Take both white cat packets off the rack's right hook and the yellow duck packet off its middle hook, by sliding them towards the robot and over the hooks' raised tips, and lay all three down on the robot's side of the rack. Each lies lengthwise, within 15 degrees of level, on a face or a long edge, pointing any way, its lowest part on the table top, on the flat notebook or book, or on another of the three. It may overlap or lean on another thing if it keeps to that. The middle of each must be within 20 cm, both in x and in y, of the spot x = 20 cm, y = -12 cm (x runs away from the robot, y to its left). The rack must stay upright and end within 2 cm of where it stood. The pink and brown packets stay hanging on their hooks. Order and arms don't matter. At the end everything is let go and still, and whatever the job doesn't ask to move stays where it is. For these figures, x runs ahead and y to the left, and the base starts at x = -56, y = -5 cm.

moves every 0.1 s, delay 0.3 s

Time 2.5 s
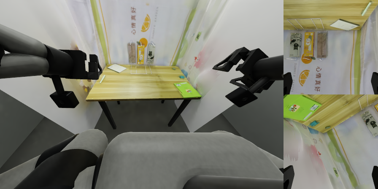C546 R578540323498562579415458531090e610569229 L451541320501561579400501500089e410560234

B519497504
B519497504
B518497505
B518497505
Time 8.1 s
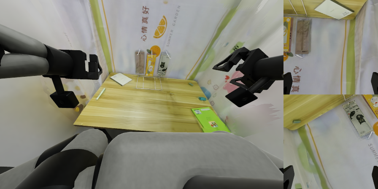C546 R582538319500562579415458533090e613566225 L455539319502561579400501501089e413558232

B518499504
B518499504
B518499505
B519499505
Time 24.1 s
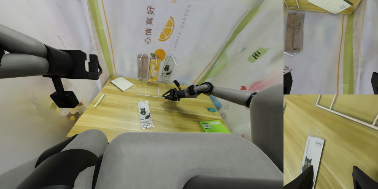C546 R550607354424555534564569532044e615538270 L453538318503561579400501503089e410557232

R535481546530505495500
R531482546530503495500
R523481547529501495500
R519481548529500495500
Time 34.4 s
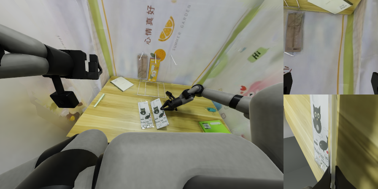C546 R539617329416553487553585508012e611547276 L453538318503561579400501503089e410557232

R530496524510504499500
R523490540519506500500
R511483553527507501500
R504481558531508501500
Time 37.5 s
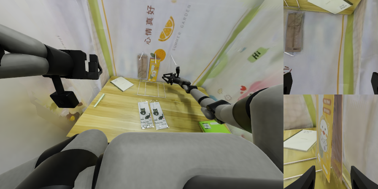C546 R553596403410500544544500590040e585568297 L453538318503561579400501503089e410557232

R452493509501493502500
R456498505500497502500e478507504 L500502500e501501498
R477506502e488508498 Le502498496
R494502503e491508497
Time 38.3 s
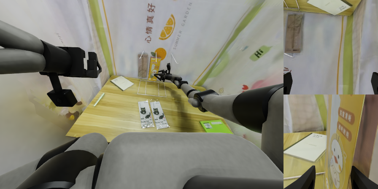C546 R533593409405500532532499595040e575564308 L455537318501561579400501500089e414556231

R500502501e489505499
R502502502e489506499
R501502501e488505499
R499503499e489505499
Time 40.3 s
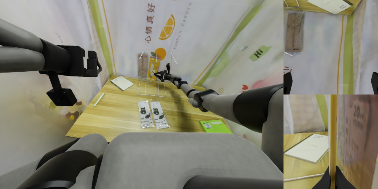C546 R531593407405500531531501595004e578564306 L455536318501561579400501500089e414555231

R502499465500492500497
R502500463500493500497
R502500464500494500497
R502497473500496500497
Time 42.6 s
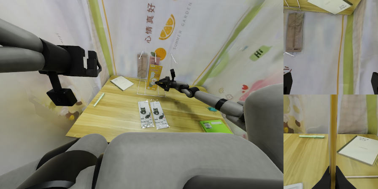C546 R529588370401500512512501599004e608560284 L455536318501561579400501500089e414555231

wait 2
R500501494498500499497
R500501488496501498497
R501501472489501497497
R503503460483501495497
R512504452478502492497
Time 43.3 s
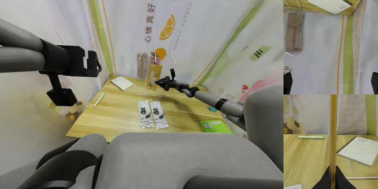C546 R529587368401501513513501599004e610557282 L455536318501561579400501500089e414555231

R519504450475504491497
R526507452472504490497
R530511456471504490497
R532512463472504490497
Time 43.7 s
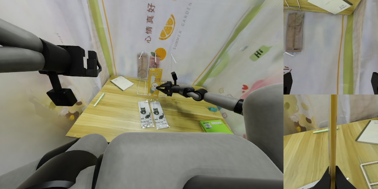C546 R531588350402513514517529594004e617543273 L455536318501561579400501500089e414555231

R531514464472504491497
R530516468472504492497
R529518468471503493497
R529521473471503493497
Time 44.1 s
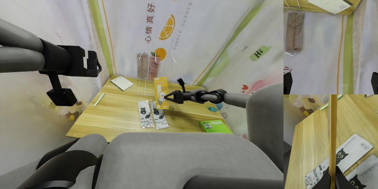C546 R545595335406533511530560574004e620527263 L455536318501561579400501500089e414555231

R530524476470504492497
R525525481472504493497
R519525486474503494497
R512523491479503495497
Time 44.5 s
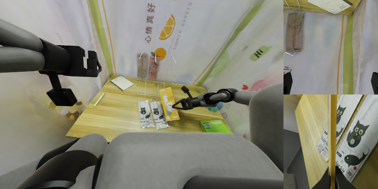C546 R558605322412548498543581540004e620524262 L455536318501561579400501500089e414555231

R506522493482502496497
R500517495489501498497
R497512498496501500497
R497505498
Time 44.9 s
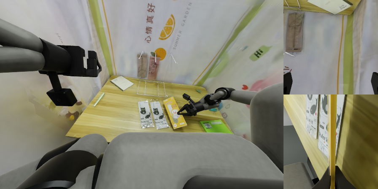C546 R565614318417554486552584513004e620529266 L455536318501561579400501500089e414555231

R500503498
R499502498
R499501498
R499501498
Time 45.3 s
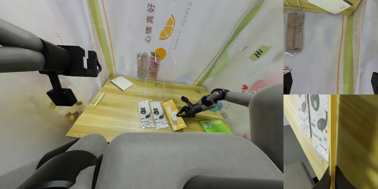C546 R564616318417554485553584510004e620532268 L455536318501561579400501500089e414555231

hold
R502501499499500500538
R505501500499500500538
R512501501500500500528
R517500501500499500508
R525498503
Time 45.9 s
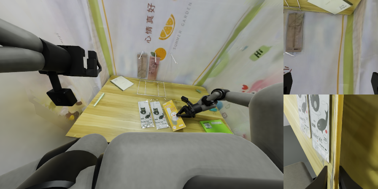C546 R565616318417554485553584509032e620532268 L455536318501561579400501500089e414555231

R530495504
R523480502
R512465500
R504457501
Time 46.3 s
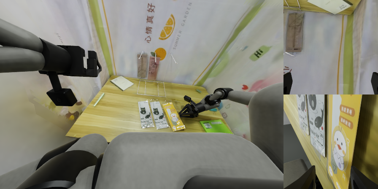C546 R573615320416553485552585510040e620530267 L455536318501561579400501500089e414555231

R500457502
R499469500
R499480500
R498490499
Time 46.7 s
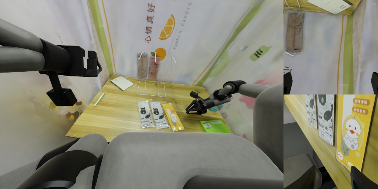C546 R577602320417554485553584509040e620524265 L455536318501561579400501500089e414555231

R498494499
R498496499
R498497500
R498497500
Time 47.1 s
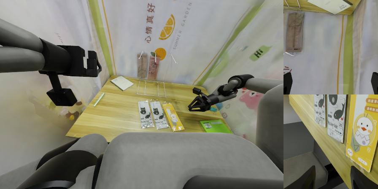C546 R577597320417554485553584509040e620521263 L455536318501561579400501500089e414555231

R498497500
R499498500
hold
hold
hold
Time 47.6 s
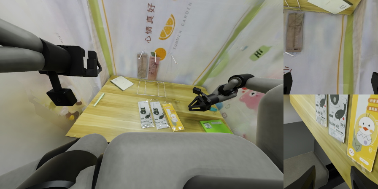C546 R576597320417554485553584510040e620521263 L455536318501561579400501500089e414555231

hold
hold
hold
hold
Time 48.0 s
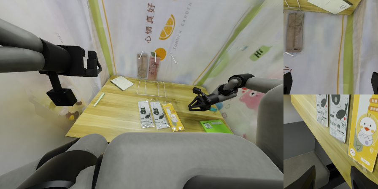C546 R576596320417553485553585509040e619521263 L455536318501561579400501500089e414555231

hold
hold
hold
hold
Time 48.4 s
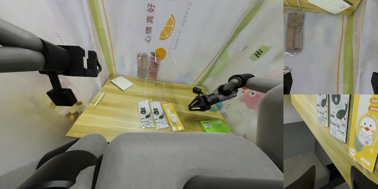C546 R576596320417553485552585509040e619521263 L455536318501561579400501500089e414555231

hold
hold
hold
hold
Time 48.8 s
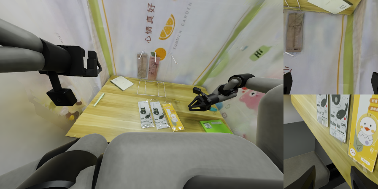C546 R576596320417553485552585509040e619521263 L455536318501561579400501500089e414555231

done
